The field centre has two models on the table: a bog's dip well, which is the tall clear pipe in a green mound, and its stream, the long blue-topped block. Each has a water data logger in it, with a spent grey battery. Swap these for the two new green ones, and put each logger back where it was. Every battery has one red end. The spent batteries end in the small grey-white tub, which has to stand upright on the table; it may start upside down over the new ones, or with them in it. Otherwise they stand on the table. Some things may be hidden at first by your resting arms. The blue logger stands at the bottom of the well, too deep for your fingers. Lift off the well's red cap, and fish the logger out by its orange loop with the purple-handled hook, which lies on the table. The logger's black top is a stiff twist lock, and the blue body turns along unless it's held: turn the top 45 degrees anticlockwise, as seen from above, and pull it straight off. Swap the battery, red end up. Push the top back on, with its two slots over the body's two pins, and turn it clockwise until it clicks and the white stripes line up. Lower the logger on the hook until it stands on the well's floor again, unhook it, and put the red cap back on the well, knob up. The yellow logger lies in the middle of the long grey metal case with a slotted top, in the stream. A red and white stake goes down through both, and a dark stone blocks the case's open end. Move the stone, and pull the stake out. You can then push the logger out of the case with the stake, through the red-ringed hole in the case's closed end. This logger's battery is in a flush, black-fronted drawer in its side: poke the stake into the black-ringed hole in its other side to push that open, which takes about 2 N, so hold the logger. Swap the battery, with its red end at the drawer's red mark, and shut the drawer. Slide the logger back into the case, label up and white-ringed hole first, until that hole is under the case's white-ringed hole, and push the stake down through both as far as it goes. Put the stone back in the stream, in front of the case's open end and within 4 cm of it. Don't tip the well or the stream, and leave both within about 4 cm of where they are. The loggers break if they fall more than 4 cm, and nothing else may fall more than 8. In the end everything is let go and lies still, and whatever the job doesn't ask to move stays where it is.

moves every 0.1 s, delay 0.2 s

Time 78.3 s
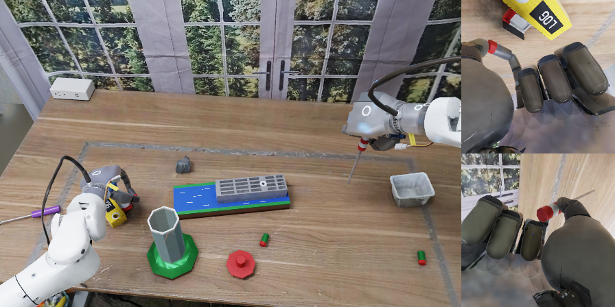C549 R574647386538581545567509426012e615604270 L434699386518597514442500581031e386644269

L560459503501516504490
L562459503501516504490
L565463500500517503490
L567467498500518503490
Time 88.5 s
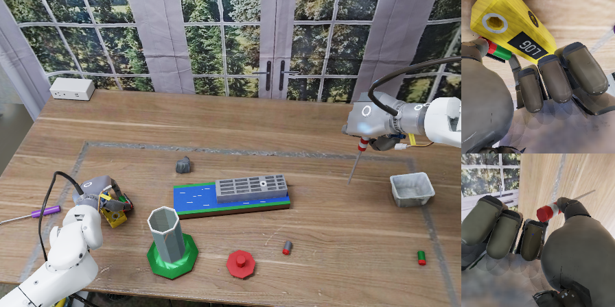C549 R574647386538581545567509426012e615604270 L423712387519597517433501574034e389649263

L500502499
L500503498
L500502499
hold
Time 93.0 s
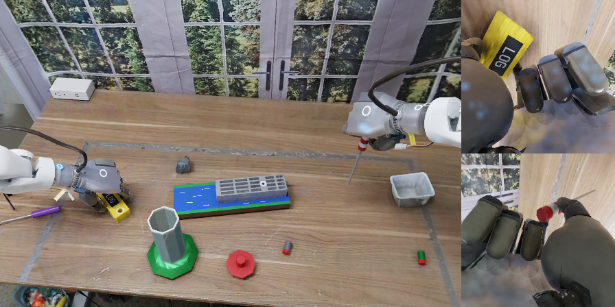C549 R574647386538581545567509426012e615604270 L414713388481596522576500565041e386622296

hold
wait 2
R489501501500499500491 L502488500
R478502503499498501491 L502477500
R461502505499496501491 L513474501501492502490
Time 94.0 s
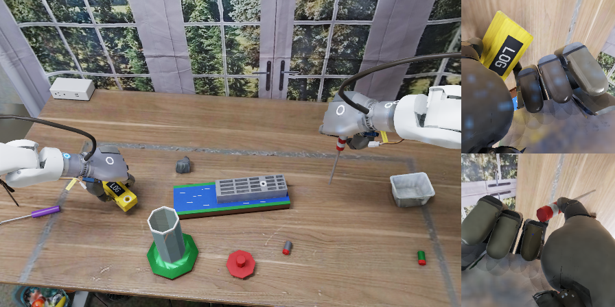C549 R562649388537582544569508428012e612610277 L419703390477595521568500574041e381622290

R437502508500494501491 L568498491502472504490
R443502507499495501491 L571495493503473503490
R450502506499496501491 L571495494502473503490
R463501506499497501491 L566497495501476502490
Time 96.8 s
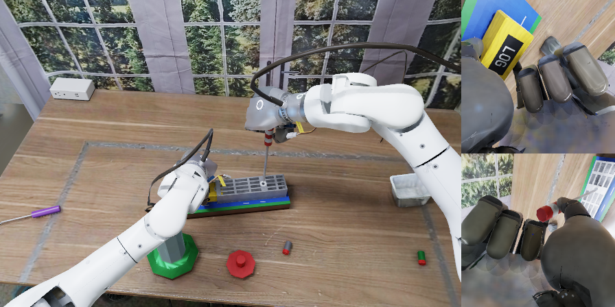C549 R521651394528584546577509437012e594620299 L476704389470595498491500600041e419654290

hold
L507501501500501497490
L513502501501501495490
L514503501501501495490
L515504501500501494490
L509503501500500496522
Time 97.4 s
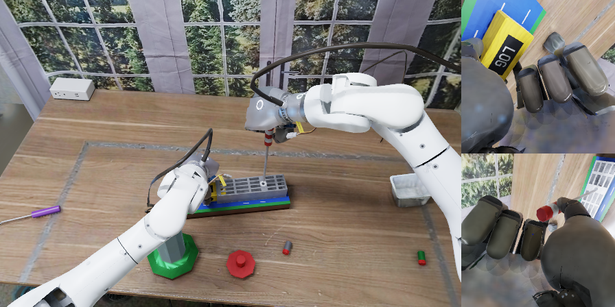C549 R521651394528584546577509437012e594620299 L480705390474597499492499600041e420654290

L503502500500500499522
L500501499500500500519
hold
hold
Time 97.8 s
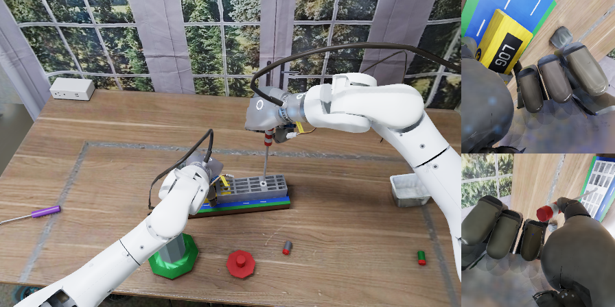C549 R521651394528584546577509437012e594620299 L483705390479598499492499600056e421655289

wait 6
R500503500 L494489500
R501505501 L489477499
R501507500 L485471498495495495500
R501508499 L484470497491491489500
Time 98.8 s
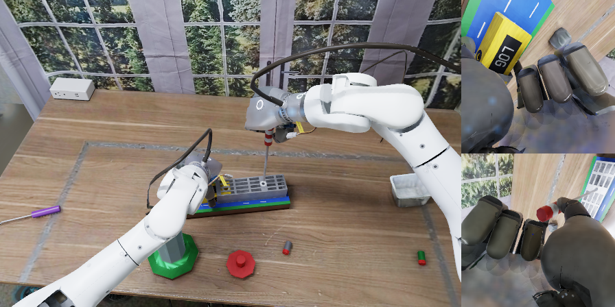C549 R521651394528584546577509437012e594620299 L482705389479598498492500600058e420655289

R500506499 L485477498488486483508
R500503499 L487484498485483480508
R500502499 L490490496483482479508
R500502499 L490492496483482479505e497494507
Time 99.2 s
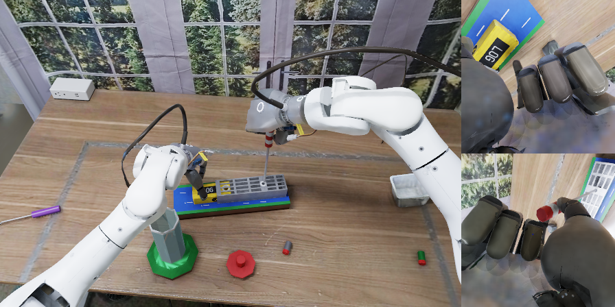C549 R521653394528584546577509437012e594621299 L476694387497598481480518596063e417653291

R499502499 L490492496483482479507e493492507
L487491497484482480505
L487490498484482480507
L489491496483482479505e491494504
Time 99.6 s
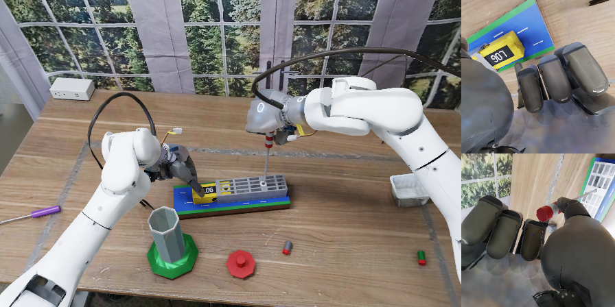C549 R522654394528584546577509437012e594621298 L473691384532586461468549581072e416651293

L491494495482482479507e488493503
L487496497483482481505
L489500498483482480507
L493505497482482478506
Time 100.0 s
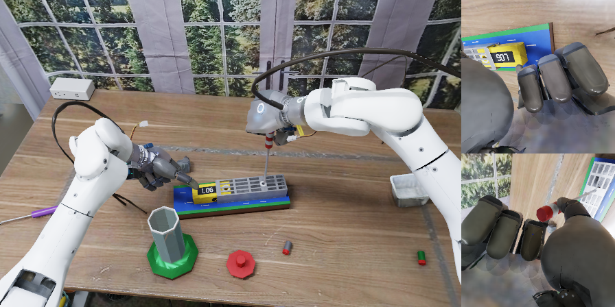C549 R522654394528584546577509437012e594621298 L469688382565561455468576557080e414650293

L495510496482482478507e495502495
L496513497482482478505e493501494
L492514498485485484505
L493512498487487487500
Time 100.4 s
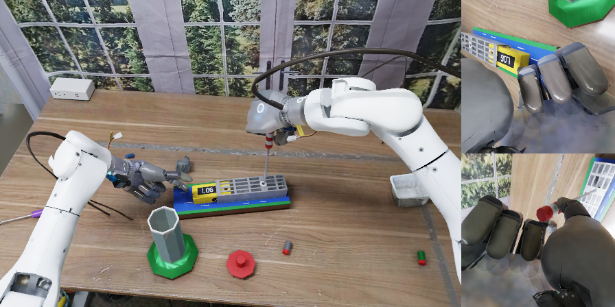C549 R522654394528584546577509437012e594621298 L468689381587530461482593533087e414650292

L499505498493493492500
L500502499498498497500e497500499
Le496498500
hold
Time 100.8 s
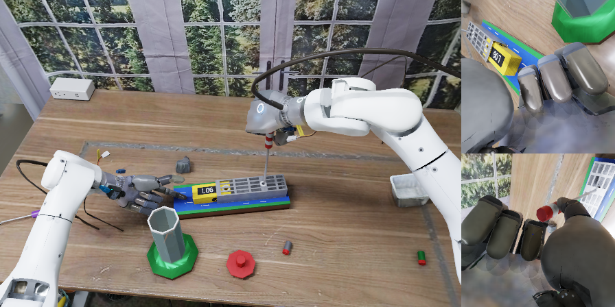C549 R521654394528584546577509437012e594621298 L465693380596508473496599514092e414652291

hold
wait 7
L510500502
L519499503
L527498504
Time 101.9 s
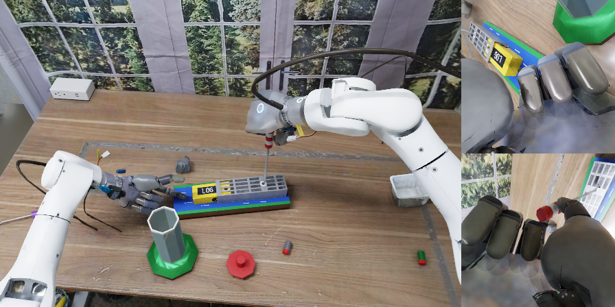C549 R521654394528584546577509437012e594621298 L466693381596508473496599514092e413651291

L528498504e507498506
L530498504e507498506
L529500503
L530500504
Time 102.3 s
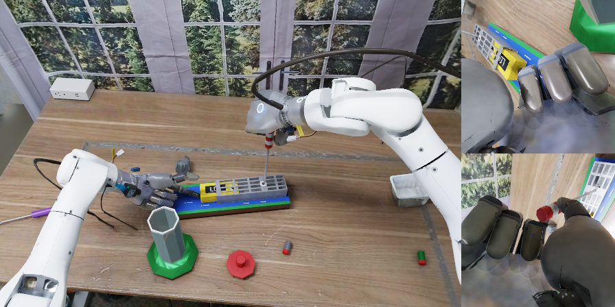C549 R521654394528584546577509437012e594621298 L474693382596507474496599514092e416652292

L532499503
L527500503
L523500503
L517500502
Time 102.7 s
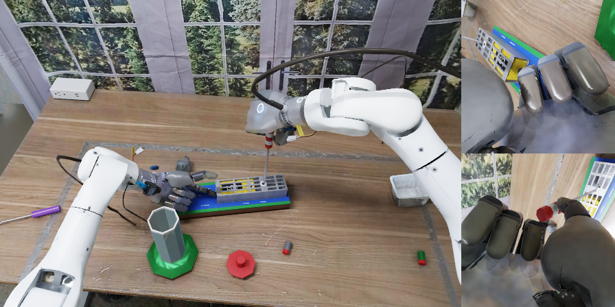C549 R521654394528584546577509437012e594621298 L487693383596508473496599514092e423652295

L512500501
L509500501
L509501502
L506501501
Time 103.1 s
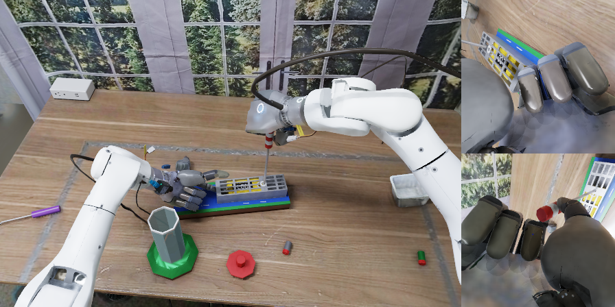C549 R521654394528584546577509437012e594621298 L493692384596508473496599514092e427652296

L502501500
hold
hold
R499500501
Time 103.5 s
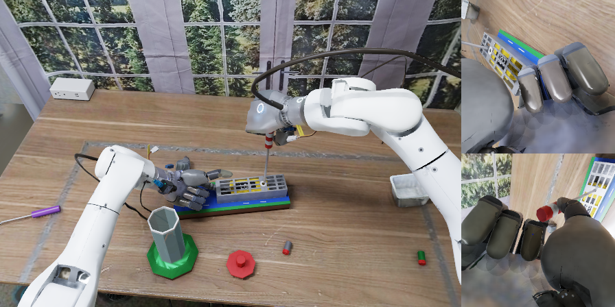C549 R521654394528584546577509437012e594621298 L495692384596508473496599514092e428651296

R498500502
R499503502
R500505502
R501506501
R500508500
R500508500
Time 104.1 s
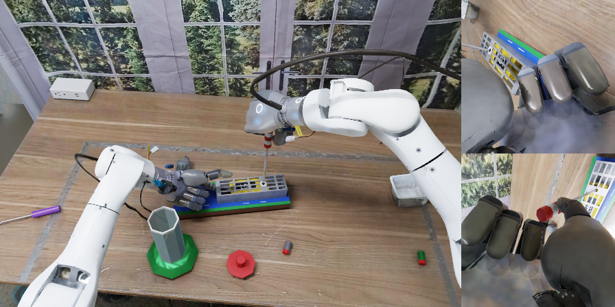C549 R521655395528584546577509437012e594621299 L495693384596508473496599514092e428651296

R500508500
R501505500
R501502500
hold
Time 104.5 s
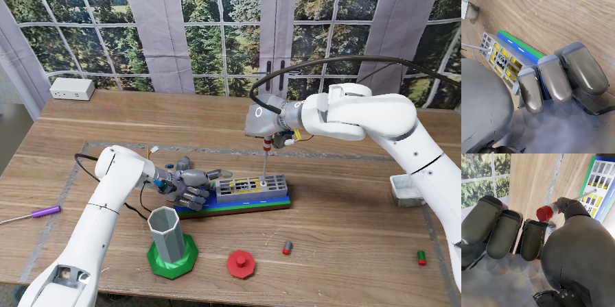C549 R521657395528584546577509437012e593622298 L495693384596508473496599514092e428651296

hold
R501507500 L487500498
R501513500 L474500497
R501517499 L464500496
R500517499 L462498496
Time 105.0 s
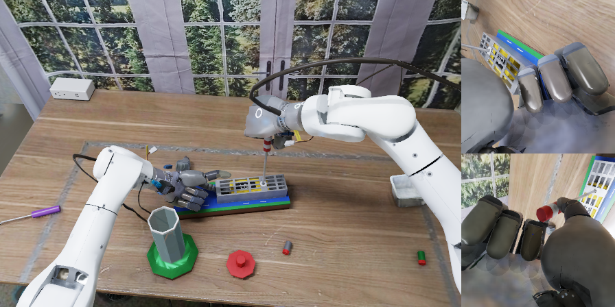C549 R521658395528584546577509437012e593623298 L494693384596508473496599514092e427652296

R500517499 L467489496
R501517499 L473481497
R500517498 L480476502503503503500
R500517499 L481476507505506507500
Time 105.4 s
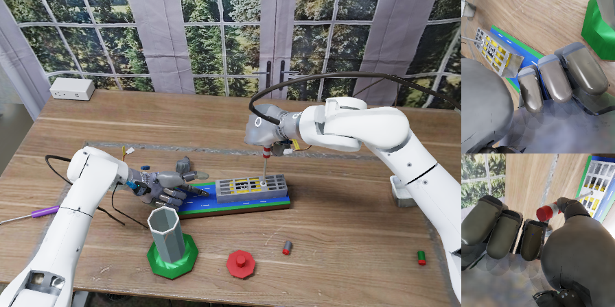C549 R521665395528584546577509437012e593625296 L479691382596508473496599513092e417650294

R500511499 L487487516510512516500e478469523
R500505499 L493500523515517522500e484464529
R500503499 L494507525516520525494
R500503499 L494508524515520524494
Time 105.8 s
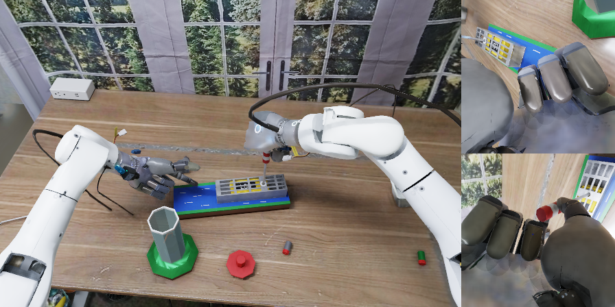C549 R521669395528584546577509437012e593627295 L473685386590524464484596525092e411643299

R500503498 L495508524515520524494
R500503498 L496508524515519524500
R500502499 L497508524515520524500
R500502499 L498508523515520524500
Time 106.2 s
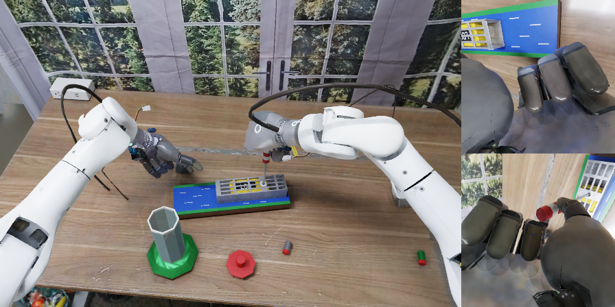C549 R521669395528584546577509437012e593627295 L471689394568556453467581549086e411633308

R500502499 L497508523515520523494
R500502499 L498508522515520523494
R500502499 L497509522515519524494
R500502499 L498510522515519524500
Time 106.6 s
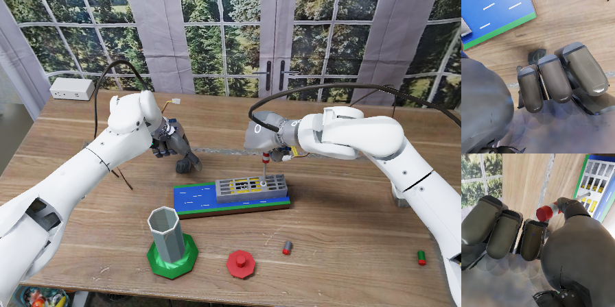C549 R521669395528584546577510437012e593627295 L469693404530584455461554575080e416627314

R501502499 L498511521515520524500
R501502499 L497511521514520523500
R501502499 L497510517512517520495e508494505
R501502499 L497508514510513517495
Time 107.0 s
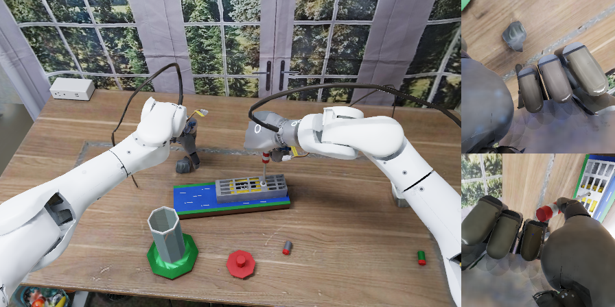C549 R521669395528584546577510437012e593627295 L468696414489596474472522593074e420624317

R501502499 L497504508505507510500
R501502499 L499502502501502503500
R501502499
R501502499
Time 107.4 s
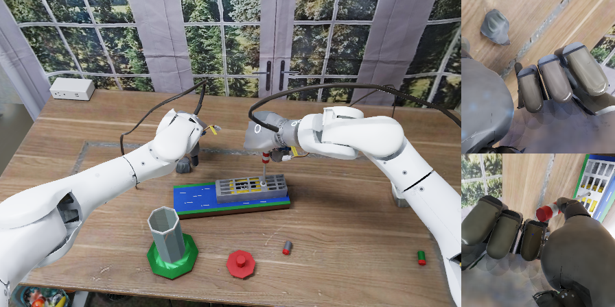C549 R521669395528584546577510437012e593627295 L467700420465593492487504599068e423623318

R501502499
R501502499
R501502499
R501502499
R501502499
R501502499
R501502499
R501502499
R501502499
R501501499500500500535 L497508500
R501501499500500500535 L493516500
R500501499500500500525 L490524497
R500495503501500500505 L490527495
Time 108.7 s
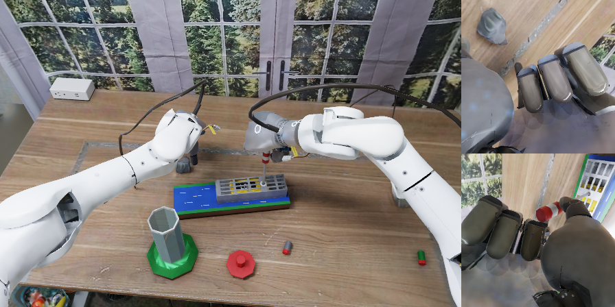C549 R521669395528584546577510437018e593627295 L467700421465593493487503599068e423623318

R500494503 L492525495
R500495503 L493522496
R500497502 L498513497500500500460
R500497501 L501506497500500500460
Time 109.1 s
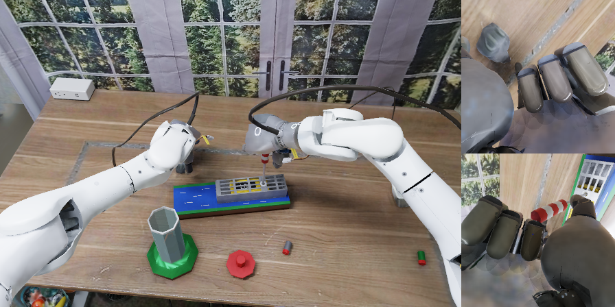C549 R521671394528584546577509437043e593627295 L462709420465593493487503599068e423626316

R500498501 L502502498500500500460
L502501499500500500470
L501501499500500500470
L502501499500500500470
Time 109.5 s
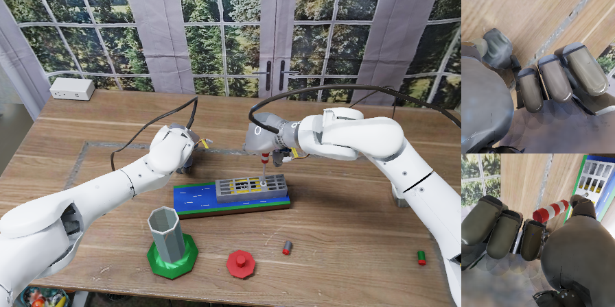C549 R521670394528584546577509437043e593627295 L462711420465593493486503599033e424627316

L502501499
hold
hold
hold
R497490495 L500490499
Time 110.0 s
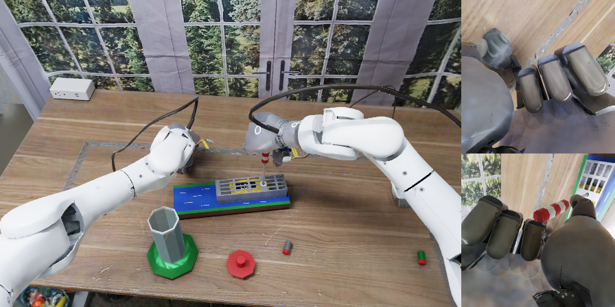C549 R521670394528584546577509437043e593627295 L462711420465593493486502599033e423627316

R495479491 L500478499
R494471486 L502470499
R497470483500499500500 L504466498
R504491475497497501500 L512477486
R512510470495495501500 L518486477
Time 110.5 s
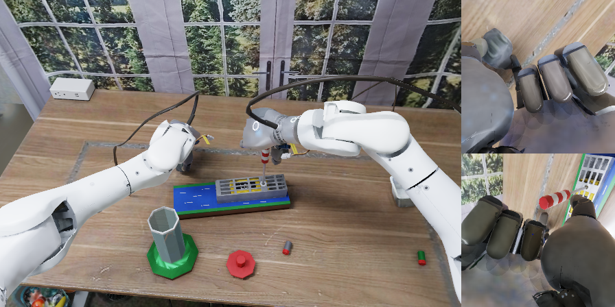C549 R519663391528585546577509437043e594626295 L462706418464593491486504599033e421626316

R518536465493494501500 L527494463500501500490
R517549464492494501500 L532497454
R517556463490494501495 L532497455
R516555463490493501495 L529497458499502500490
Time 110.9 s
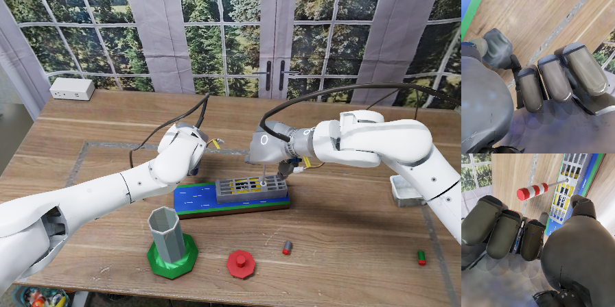C549 R523667378522588542582507443043e600625288 L470699406464593492485503599033e417626315

R518554464490493501500 L521502470
R517555463490493502500 L516507479
R515550466491494501500 L507514489
R514546467491495501500 L503518496
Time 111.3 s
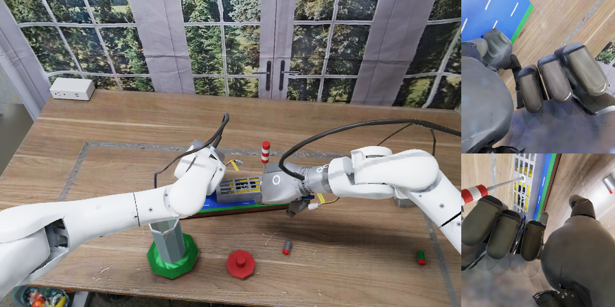C549 R528687365515593533587503451040e604627280 L480699392464593492487504599033e417629313

R510535475493496501495 L499512500500500500528
R509528480495497500495 L499504501500500500528
R504515489497499500500 L499502500500500500523
R501507493 L499500501501500500505
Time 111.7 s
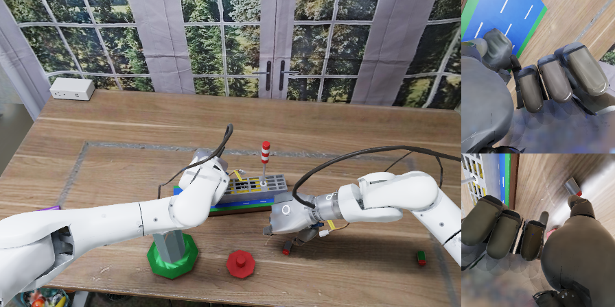C549 R533702354511596526590501457036e605629276 L482704390464593492487504599043e418631312

R500503497 L499499502
R500503497 L499499502
R500502498 L498499501
R500502498
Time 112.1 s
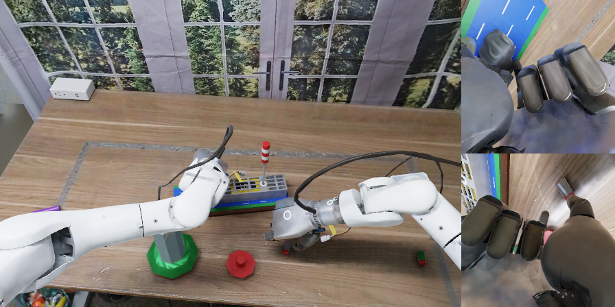C549 R533704353511596524591500458035e605630275 L482705390464593492488504599056e418632312

R500502498
R500501498
hold
hold
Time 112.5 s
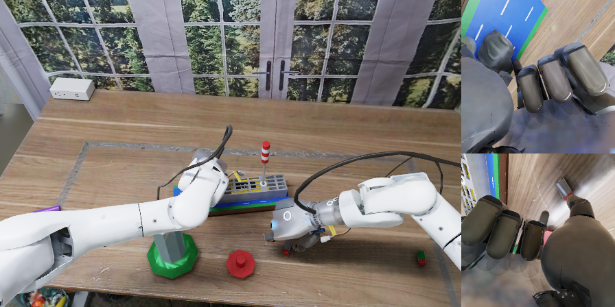C549 R533704352511597524591500458035e605630275 L481705390464593492487503599056e418631312

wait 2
R501509501500498500494 L503488501
R503518501501497500494 L506476502
R502520501 L502468503
R501518502500499501500 L495467502500499500500
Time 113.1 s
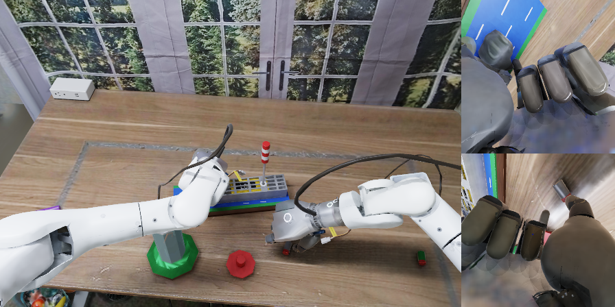C549 R534707352511596524591500459030e604631275 L482702389464593492487504599056e417630312

R500517503 L476473500500498501500
R501516504 L462478499501498502500
R499508503500500500473e499498506 L447488497500498503494e460480491
R499501502500500500473e501495505 L439495495500498503494e457480486
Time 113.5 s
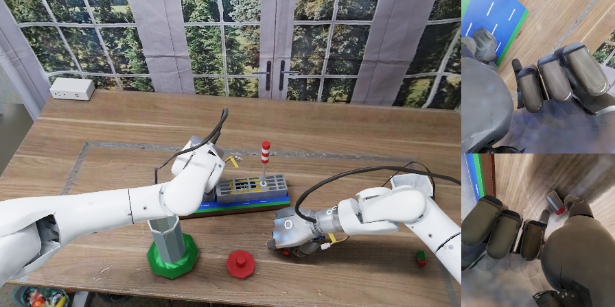C549 R535715353510596525592500461028e603633276 L477691389463593492486503599056e412625314

R501499501500499500490 L434502495500498504495
R500499501500500500490 L435509494499498504500
R501499502500500500490 L436513492499497504495
R501499502 L435514492499497504500
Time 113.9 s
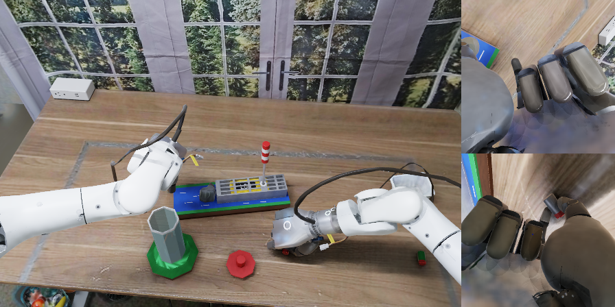C549 R534716353510596524592500461013e602632277 L453690389460591491483502599050e396618308

L435513492499497503500
L435512492499497503500
L435512492500497504494
L435512492500498504494
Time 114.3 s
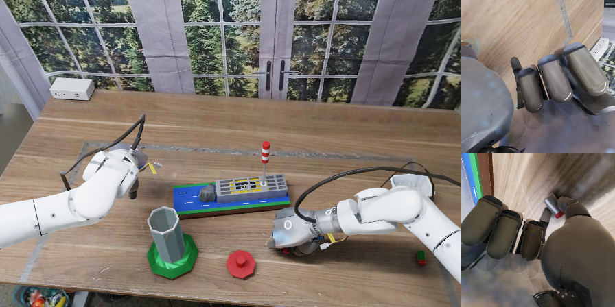C549 R535716354510596524592500461013e602632277 L427695387456589489480502598045e383615297

L434513492499497503495
L433513493499496504500
L438511494499497504500
L444511493499498503500
